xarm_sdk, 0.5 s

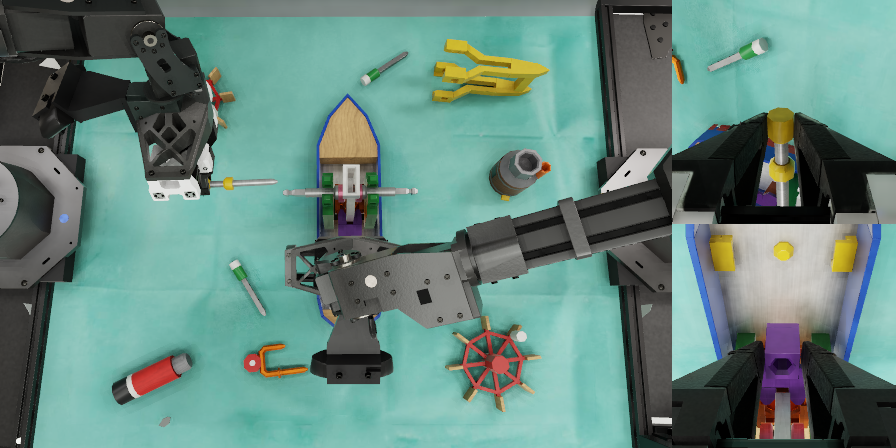R -59 -12 71, 25 0 -97, -1 100 -1, 17. L 21 169 148, -39 2 -92, 92 7 -39, 13. Camera -133 2 687, 19 1 -98, 1 -100 -1
right.set_servo_cartesian([-58.6, -11.9, 71.2, -179.7, 14.2, -179.4])
right.set_gripper_position(231)
left.set_servo_cartesian([21.2, 169.0, 148.1, -156.9, -2.5, 93.1])
left.set_gripper_position(176)

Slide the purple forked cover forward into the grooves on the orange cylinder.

right.set_servo_cartesian([-32.9, -11.6, 74.3, -180.3, 14.7, -180.0])
right.set_gripper_position(30)
left.set_servo_cartesian([21.2, 169.1, 147.9, -156.9, -2.6, 93.2])
left.set_gripper_position(0)
